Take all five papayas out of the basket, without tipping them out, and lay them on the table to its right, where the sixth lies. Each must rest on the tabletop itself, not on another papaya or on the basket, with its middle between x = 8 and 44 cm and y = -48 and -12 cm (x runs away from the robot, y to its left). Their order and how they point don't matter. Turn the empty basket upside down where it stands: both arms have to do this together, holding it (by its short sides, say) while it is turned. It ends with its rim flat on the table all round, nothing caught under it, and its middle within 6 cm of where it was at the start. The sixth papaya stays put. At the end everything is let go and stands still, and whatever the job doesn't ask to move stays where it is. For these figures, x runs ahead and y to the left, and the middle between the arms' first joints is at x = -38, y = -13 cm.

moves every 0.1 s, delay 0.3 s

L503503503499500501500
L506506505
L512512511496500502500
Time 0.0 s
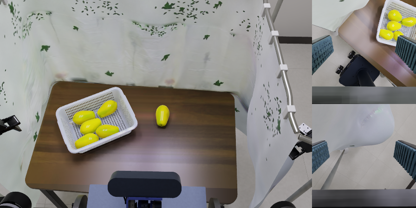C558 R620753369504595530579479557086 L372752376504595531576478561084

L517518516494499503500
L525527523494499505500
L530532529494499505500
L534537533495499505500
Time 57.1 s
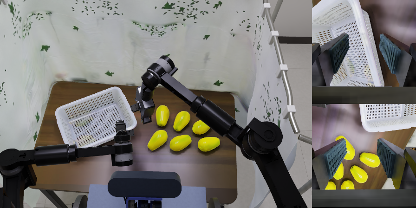C558 R484794423489597522468476592045 L460826418488586549511551415046

R469534489495502511500 L458497483486484504500
R470530488495505511500 L467497487490486502500
R475523491495505509500 L479498491493491502500
R482518492495504507500 L488499495496495501500
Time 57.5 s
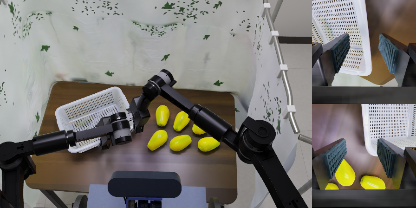C558 R471814420474595515467476591045 L434826408464592516530528409044

R488512494497503505500 L494500497498497500500
R493507496498502503500
R497503498
hold
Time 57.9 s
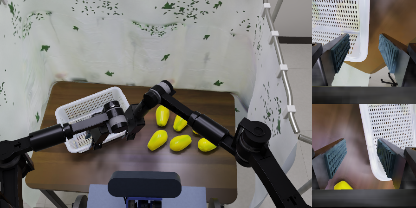C558 R461823416463592512476478594045 L425825405461592503541520411044

hold
hold
L501506502
L501511504
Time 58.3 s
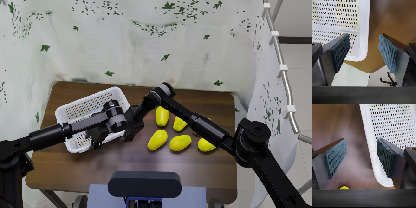C558 R460824416461591511477479595045 L425825404461592503541520411044

L501516507501501499500
L501522506
L499522505
L497521504
L499518503
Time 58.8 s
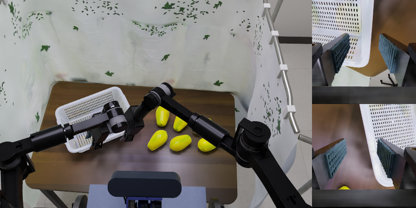C558 R460824416461591511477479595045 L425830407462592504541521411044

L499514502
L500507501500500500491
L500502500500500500491
L500501500500500500483
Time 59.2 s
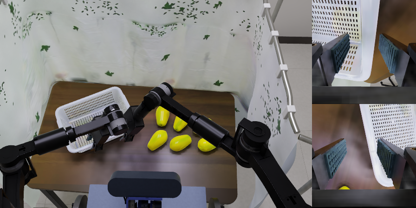C558 R460824416461591511477479595045 L424838409462592504541521411044

L500500500500500500483
L500500500500500500483
L500500500500500500487
L500500500500500500490
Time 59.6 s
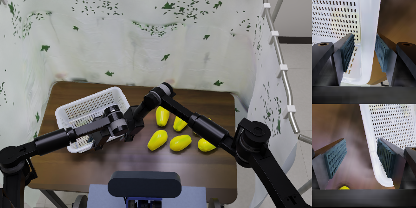C558 R460824416461591511477479595045 L424839409462592504541521411025

L500500500500500500495
L500500500500500500495
L500500500500500500495
hold
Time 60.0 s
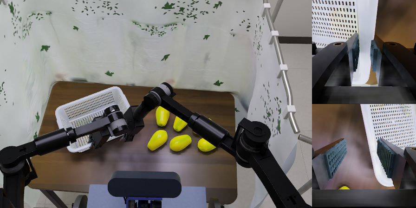C558 R460824416461591511477479595045 L424839409462592504541521411014

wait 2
L497500500500503500490
L495500500500506500490
L492500499500509500490
L490500499500511500490
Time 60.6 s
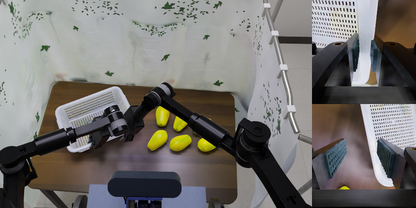C558 R460824416461591511477479595045 L424839409462592504541521411014

L491500499501509500490
L493500499501507500490
L495500500500503500490
L498500501
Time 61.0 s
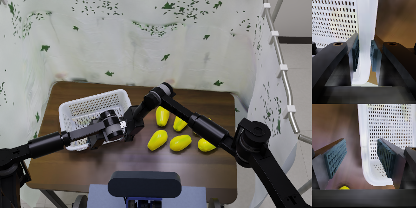C558 R460824416461591511477479595045 L422839409463592508528520406014

hold
hold
hold
hold
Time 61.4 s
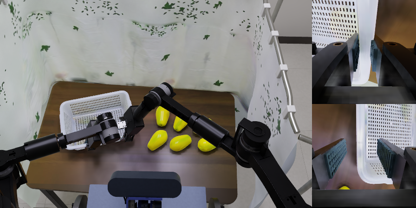C558 R460824416461591511477479595045 L420839408463592511522521405014

R500506501
R499512502500500501500
R500518503
R502522504
R503522505
R503520504
